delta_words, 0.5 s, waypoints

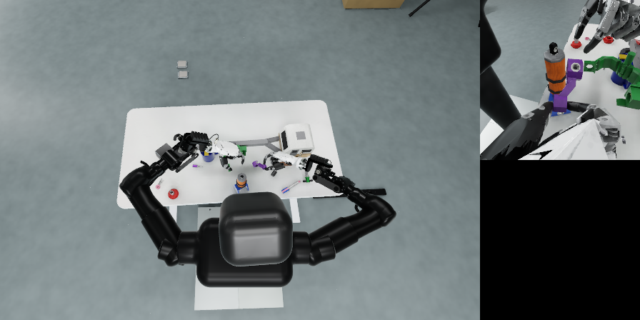R 125 1004 340, -83 46 -32, -34 4 94, 14, tips -17 123 197, -18 158 214, -29 117 165, -49 121 160, -70 124 156. L -2 988 339, 37 76 -54, 87 -7 49, 49, tips 19 96 206, 20 174 208, 30 114 158, 51 119 153, 72 125 149. Camera 1207, 1 94 35, 100 -1 0

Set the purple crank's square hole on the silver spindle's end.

R left 25 up 80 away 23 tipnear 11 cw 11 tipleft 12 close 14t500500500i500501500 L left 9 up 94 away 37 tipaway 19 tipright 8 close 9t500501500i500497500m500500500
